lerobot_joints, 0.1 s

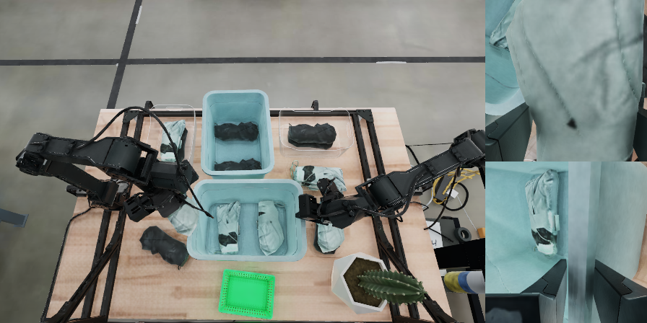R joints 25 70 51 -32 17 109, -88 -149 174, 3 68 -73, -2 -73 -68, 16. L joints -10 83 88 -85 3 43, -56 203 235, -7 -16 -98, -59 80 -9, 61. Camera -260 7 934, 41 1 -91, 0 -100 -1
{"right_j1.pos": 24.7, "right_j2.pos": 69.6, "right_j3.pos": 50.6, "right_j4.pos": -32.3, "right_j5.pos": 17.4, "right_j6.pos": 109.4, "right_grip.pos": 20, "left_j1.pos": -9.6, "left_j2.pos": 83.4, "left_j3.pos": 87.8, "left_j4.pos": -84.9, "left_j5.pos": 2.6, "left_j6.pos": 43.4, "left_grip.pos": 76}

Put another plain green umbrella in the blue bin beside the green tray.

{"right_j1.pos": 24.7, "right_j2.pos": 69.6, "right_j3.pos": 50.6, "right_j4.pos": -32.3, "right_j5.pos": 17.4, "right_j6.pos": 109.4, "right_grip.pos": 0, "left_j1.pos": -9.1, "left_j2.pos": 86.8, "left_j3.pos": 91.1, "left_j4.pos": -84.9, "left_j5.pos": 3.4, "left_j6.pos": 46.3, "left_grip.pos": 25}
